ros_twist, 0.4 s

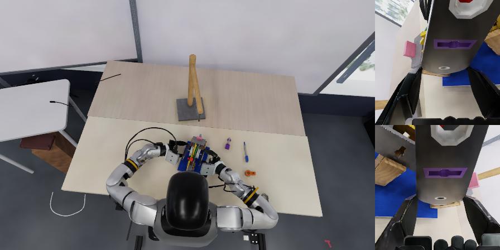R 283 -67 88, 67 61 -42, 64 -18 75, 56. L 306 28 92, 29 -86 -42, -65 15 -75, 55. Camera -91 8 1041, 49 1 -87, 7 -100 2

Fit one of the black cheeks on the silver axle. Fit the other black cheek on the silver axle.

right_twist: {linear: {x: 0.002, y: 0.010, z: -0.002}, angular: {x: 0.00, y: 0.00, z: 0.00}}
right_gripper: {position: 0.044}
left_twist: {linear: {x: -0.003, y: -0.010, z: 0.000}, angular: {x: 0.00, y: 0.00, z: 0.00}}
left_gripper: {position: 0.044}
